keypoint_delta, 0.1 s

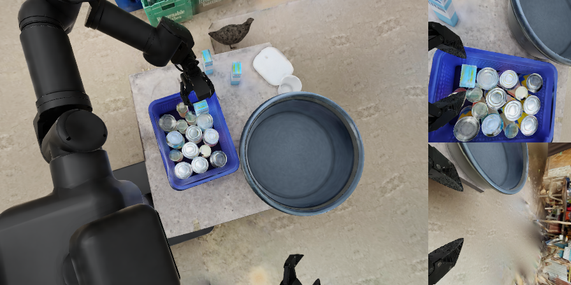R 363 908 -334, 68 59 42, 53 -1 -85, 94. L -50 950 287, 14 94 -31, -90 -1 -43, 72. Camera 1113, 1 99 12, 100 -1 0

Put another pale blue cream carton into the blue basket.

R500500500498500504502500496 L498492521515500491512499524
